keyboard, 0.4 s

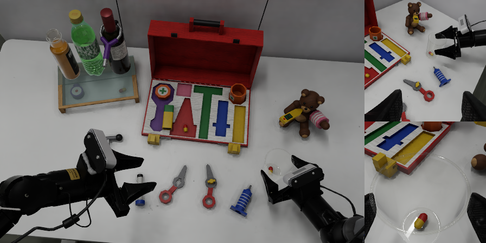R 246 883 286, -39 44 81, 90 0 43, 86. L -74 666 202, 81 52 29, 45 -22 -86, 54. Camera 954, 0 91 42, 100 0 0

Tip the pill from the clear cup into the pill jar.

R> a2 f3 w4
